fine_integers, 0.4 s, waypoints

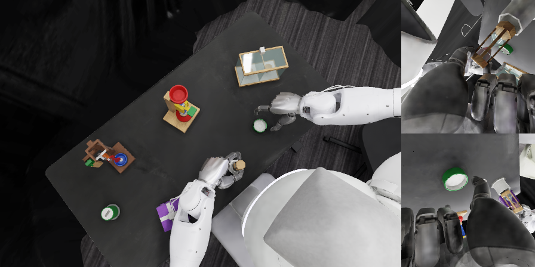R 320 -260 57, 1 35 -94, -100 4 1, 77, tips -56 -54 201, -56 -144 200, -22 -77 98, -3 -78 93, 16 -85 82. L 273 -35 128, -43 -66 -62, 85 -53 -2, 33, tips -49 72 198, -50 113 197, -28 75 100, -8 77 94, 9 86 86. Camera 335 103 996, 14 -13 -98, -69 -72 0
31965,-26012,5655,-19867,20680,3616,7735,-5609,-5439,20149,-5559,-14426,19978,-2225,-7690,9848,-264,-7801,9324,1600,-8493,8244,27293,-3537,12849,21866,12267,-10788,3298,-4922,7163,19756,-5006,11342,19703,-2756,7475,9963,-776,7659,9398,935,8589,8603

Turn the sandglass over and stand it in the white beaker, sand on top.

31944,-26008,5653,-19864,20682,3601,7881,-5600,-5463,20151,-5545,-14394,19983,-2226,-7690,9847,-269,-7809,9314,1600,-8493,8244,27211,-3632,9746,21864,12236,-10815,1848,-4934,7140,19764,-5009,11351,19705,-2756,7475,9963,-771,7652,9407,935,8590,8602
